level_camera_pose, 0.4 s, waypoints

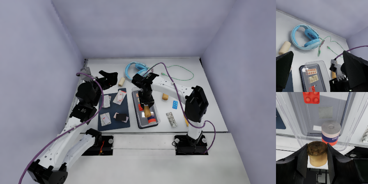R 50 729 313, -6 100 -4, 98 7 19, 35. L -164 525 417, 17 1 99, 77 -62 -13, 96. Camera 846, 0 86 51, 100 0 0
R513682328494600496598507519035 L459631354517501599577438487096

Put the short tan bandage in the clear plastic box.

R507691325493600497597507522024
